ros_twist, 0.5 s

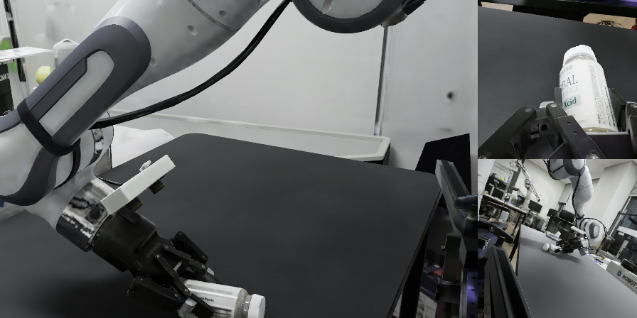R 468 58 30, -87 -7 -49, -11 99 4, 49. Camera 226 554 435, 36 -86 -35, -92 -38 0

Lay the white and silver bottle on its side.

twist: {linear: {x: 0.000, y: 0.000, z: 0.000}, angular: {x: 0.00, y: 0.01, z: 0.00}}
gripper: {position: 0.008}
